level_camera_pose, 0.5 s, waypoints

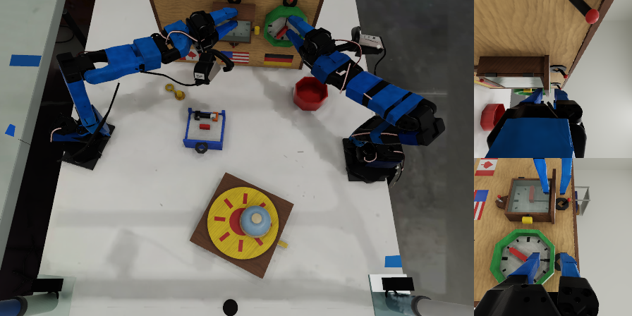R 112 430 448, -62 3 78, -2 -100 2, 23. L -10 424 469, 86 -1 50, -1 -100 -1, 17. Camera 623, 0 93 37, 100 0 0
R528607362438503578498400502023 L497606367586499550499400499017

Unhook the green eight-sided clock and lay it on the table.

R528606363438502578499400501023 L485614342594517530499415552018
